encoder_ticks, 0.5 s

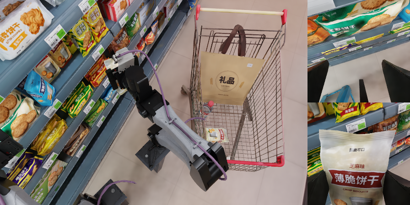R joints -7 35 25 0 5 1, 285 -228 96, 96 -20 -18, -20 -98 -1, 74. L joints 16 59 74 -53 14 10, 271 225 181, 81 -1 -59, -1 -100 1, 87. Camera -125 2 744, 30 -31 -90, -72 -70 1
1968,2447,2335,2043,2102,2062,74,2234,2714,2889,1450,2205,2158,87

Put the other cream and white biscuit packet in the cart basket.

1697,2368,2362,1888,1966,2029,69,2234,2714,2889,1450,2205,2158,87
